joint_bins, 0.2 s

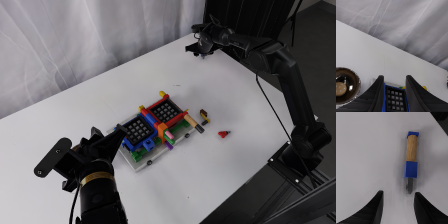R joints -12 141 -117 -22 45 39, 582 -411 50, 44 -32 -84, -54 -84 4, 38. L joints -19 49 -35 4 10 -39, 295 215 289, 91 -23 -36, -2 -86 51, 26. Camera 0 227 697, 49 -37 -79, -60 -80 0

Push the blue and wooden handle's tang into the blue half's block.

127 128 129 125 127 134 98 128 128 128 128 128 128 65
